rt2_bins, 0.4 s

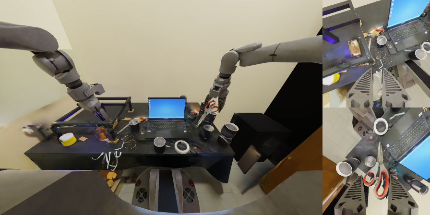R 351 -344 264, 21 -8 -97, 70 71 9, 96. L 218 376 262, 24 -9 -97, -38 -93 0, 33. Base. Camera -236 26 613, 86 0 -51, 0 -100 -1

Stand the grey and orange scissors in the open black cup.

0 150 108 137 92 115 168 75 128 128 128 128 128 128 184 128 128 128
